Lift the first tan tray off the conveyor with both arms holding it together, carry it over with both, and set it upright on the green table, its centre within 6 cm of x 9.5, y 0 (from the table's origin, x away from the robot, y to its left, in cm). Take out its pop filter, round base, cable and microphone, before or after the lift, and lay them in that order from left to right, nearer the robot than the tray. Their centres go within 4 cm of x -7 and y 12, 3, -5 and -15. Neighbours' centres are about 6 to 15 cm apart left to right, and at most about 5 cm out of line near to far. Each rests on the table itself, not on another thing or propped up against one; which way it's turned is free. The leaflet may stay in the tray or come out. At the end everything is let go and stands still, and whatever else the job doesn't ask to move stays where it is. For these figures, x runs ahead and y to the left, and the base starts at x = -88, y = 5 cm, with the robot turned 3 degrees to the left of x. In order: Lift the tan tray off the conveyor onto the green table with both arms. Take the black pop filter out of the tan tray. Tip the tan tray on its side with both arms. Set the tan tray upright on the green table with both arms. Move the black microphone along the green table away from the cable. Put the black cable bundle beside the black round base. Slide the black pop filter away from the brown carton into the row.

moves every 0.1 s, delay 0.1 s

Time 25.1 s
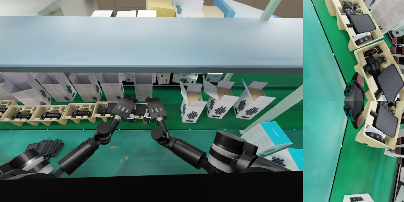C551 R495710381417547531551540576117e563628280 L457709384575563519542477412118e392642270 E500552

R501502499
hold
hold
hold
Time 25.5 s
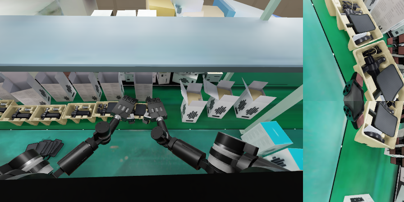C551 R495709381417546532552540576110e562628279 L457708384575563519542477412110e392642270 E500552

R500500500500500500492 L500501500500500500492
R500500500500500500492 L500501500500500500492
L501500500
hold
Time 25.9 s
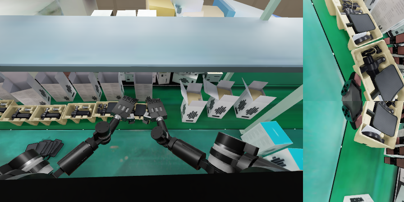C551 R494708381417546532551540576102e562628279 L458708384576563519541477412103e392642270 E500552

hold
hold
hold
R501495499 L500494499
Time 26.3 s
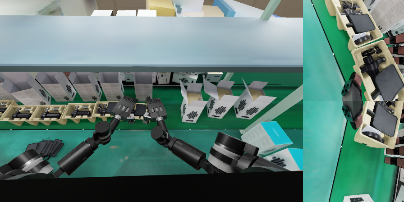C551 R494709381417546532551540576102e563628279 L458708384575563519541477412103e392642269 E500552

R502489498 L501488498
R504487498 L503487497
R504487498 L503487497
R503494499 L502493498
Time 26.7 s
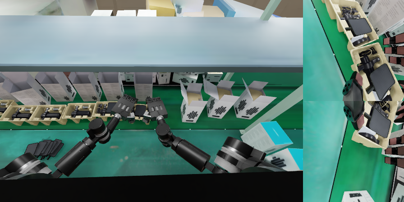C551 R495704380417546532551540576102e569633276 L458703383575564519542477412102e391643268 E500552

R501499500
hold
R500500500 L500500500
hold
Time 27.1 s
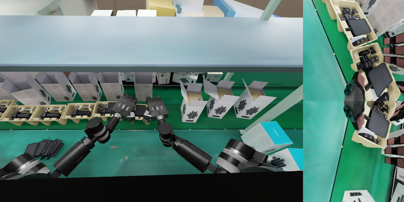C551 R495703380417546532551540576102e570634275 L459702383575563519541477412102e390643267 E500552

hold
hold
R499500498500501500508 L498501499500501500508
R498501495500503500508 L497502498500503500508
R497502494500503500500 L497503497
